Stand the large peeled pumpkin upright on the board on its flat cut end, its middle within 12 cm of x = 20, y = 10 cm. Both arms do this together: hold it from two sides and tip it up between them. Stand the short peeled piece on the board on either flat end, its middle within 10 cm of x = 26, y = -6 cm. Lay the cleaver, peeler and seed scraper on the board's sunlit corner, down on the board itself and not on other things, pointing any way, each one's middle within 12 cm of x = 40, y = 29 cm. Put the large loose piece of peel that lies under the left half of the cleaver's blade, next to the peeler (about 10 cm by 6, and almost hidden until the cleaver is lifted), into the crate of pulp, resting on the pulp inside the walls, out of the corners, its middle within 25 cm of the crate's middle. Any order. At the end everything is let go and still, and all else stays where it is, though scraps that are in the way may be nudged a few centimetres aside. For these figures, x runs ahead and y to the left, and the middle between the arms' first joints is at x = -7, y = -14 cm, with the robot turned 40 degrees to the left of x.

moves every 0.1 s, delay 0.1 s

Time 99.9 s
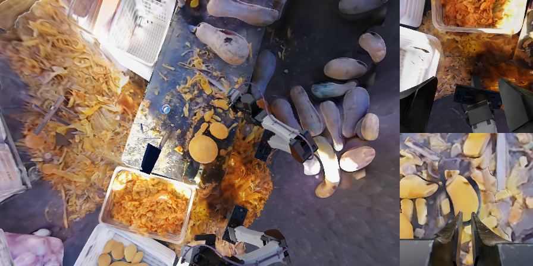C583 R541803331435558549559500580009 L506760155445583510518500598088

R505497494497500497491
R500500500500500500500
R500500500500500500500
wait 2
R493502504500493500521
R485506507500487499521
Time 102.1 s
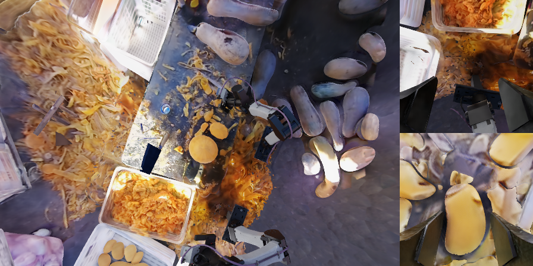C583 R531823336427565522529500596067 L506760155445583510518500598088

R497501498500497502500
R498501497499497501500
R498502496499497501500
R498502496499497501500
R499501497
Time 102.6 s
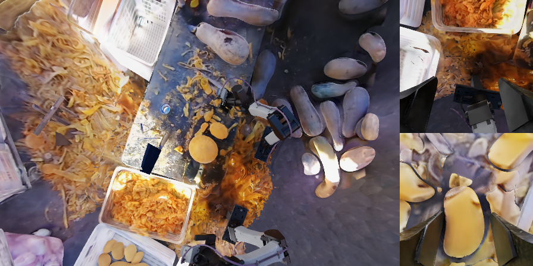C583 R530823336426564521528500596067 L506760155445583510518500598088

R500502497
R500502497
R500501497
R500501498
R501501498
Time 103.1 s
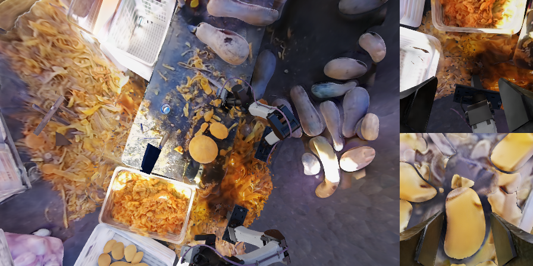C583 R530823336425563520526500597067 L506760155445583510518500598088

R501501499
R501501499
R501502498
R501501499
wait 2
R501501499
R501502499499500499460
R501502499499500499460
R501496499499501499460
R501489499500501499460
R501481499500501499460
